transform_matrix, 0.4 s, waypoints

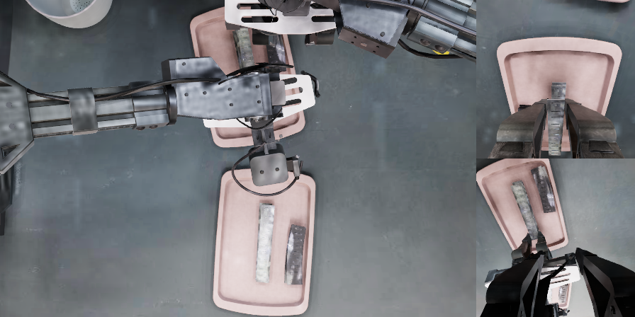R 177 -52 183, 0 -2 -100, 0 -100 2, 34. L 126 -7 44, 16 2 -99, -22 97 -2, 17. Camera -8 -11 854, 5 3 -100, 2 -100 -3
right matrix: 1.000 -0.004 -0.005 0.177 -0.004 -1.000 -0.021 -0.052 -0.005 0.021 -1.000 0.183; gripper: 0.034
left matrix: -0.962 -0.222 0.160 0.126 -0.221 0.975 0.020 -0.007 -0.160 -0.016 -0.987 0.044; gripper: 0.017

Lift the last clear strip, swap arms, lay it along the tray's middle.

right matrix: 1.000 -0.009 0.000 0.178 -0.009 -1.000 -0.006 -0.052 0.000 0.006 -1.000 0.188
left matrix: -0.961 -0.229 0.155 0.124 -0.225 0.973 0.042 -0.002 -0.160 0.006 -0.987 0.027; gripper: 0.011
